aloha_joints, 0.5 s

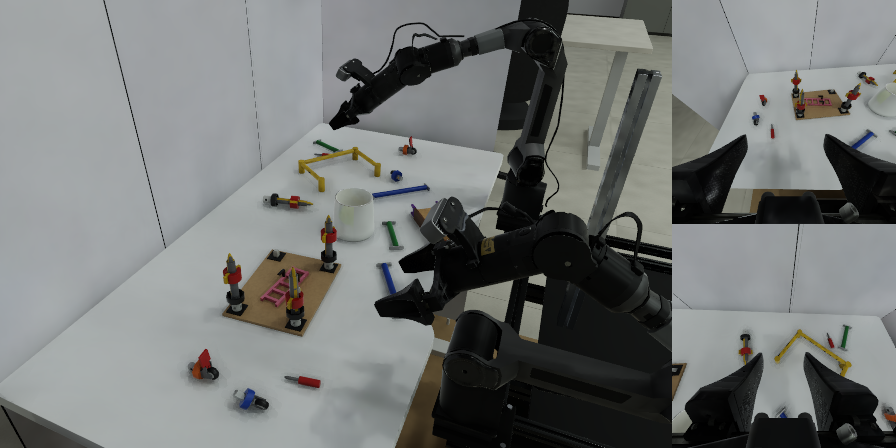R joints 23 89 -66 -33 29 41, 425 -205 195, 74 1 -67, 4 -100 2, 51. L joints 1 1 -28 3 62 2, 110 316 195, 84 5 -53, 2 -100 -7, 100. Camera -31 842 643, 34 -77 -55, -91 -41 0
[0.009, 0.018, -0.489, 0.045, 1.078, 0.035, 1.00, 0.397, 1.556, -1.155, -0.580, 0.509, 0.719, 0.51]

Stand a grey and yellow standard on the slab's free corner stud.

[0.009, 0.018, -0.489, 0.045, 1.078, 0.035, 1.00, 0.443, 1.745, -1.249, -0.664, 0.423, 0.812, 0.51]
